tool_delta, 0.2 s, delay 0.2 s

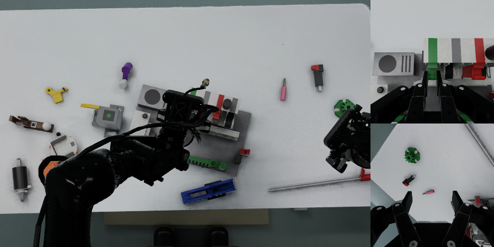R 368 1040 190, 0 93 36, -59 29 -76, 72. L 7 1121 265, 14 87 48, 97 -1 -26, 17. Camera 1243, 0 98 21, 100 0 0

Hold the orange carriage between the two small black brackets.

R500500500500500500501 L502498502501500500514
